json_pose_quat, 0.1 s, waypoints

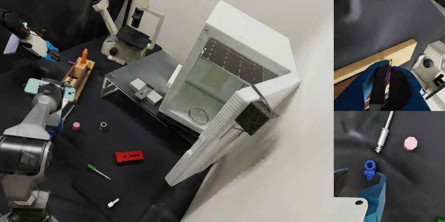R 231 -66 74, 24 20 -95, 62 -79 -1, 49. L 541 236 92, 67 -13 -73, 69 46 55, 0. Camera -174 -509 867, 74 13 -66, 47 -80 37
{"right": {"position": [0.231, -0.066, 0.074], "rotation": [0.055, -0.933, -0.322, -0.150], "gripper": 0.049}, "left": {"position": [0.541, 0.236, 0.092], "rotation": [0.339, 0.501, 0.785, 0.136], "gripper": 0.000}}

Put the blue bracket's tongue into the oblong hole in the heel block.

{"right": {"position": [0.246, -0.054, 0.040], "rotation": [0.056, -0.935, -0.317, -0.150]}, "left": {"rotation": [0.338, 0.502, 0.784, 0.137]}}
